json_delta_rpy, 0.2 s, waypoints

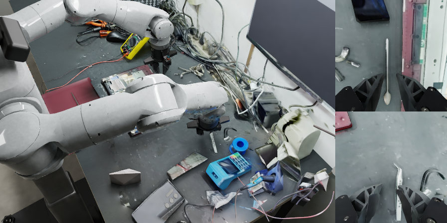R 548 -147 34, 17 16 -97, 92 -38 10, 31. L 555 232 27, 0 0 -100, -100 5 0, 22. Camera 84 -673 1001, 31 55 -77, 87 -49 0

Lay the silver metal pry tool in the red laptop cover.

{"right": {"position": {"x": 5.4, "y": -31.3, "z": -3.8}, "rotation": {"roll": -2.3, "pitch": 0.1, "yaw": 0.0}}, "left": {"grip": 0.29}}
